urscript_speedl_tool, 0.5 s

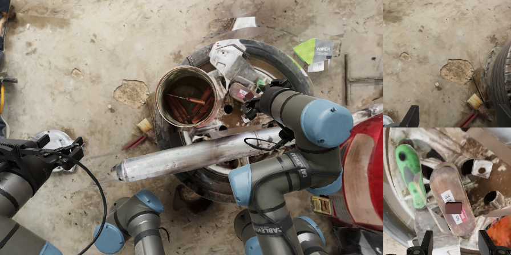R 158 688 59, -19 95 23, -76 0 -65, 55. L -356 587 -62, 7 88 46, 100 -5 -6, 88. Camera 990, -4 100 -6, 100 4 0

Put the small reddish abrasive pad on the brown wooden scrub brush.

halt
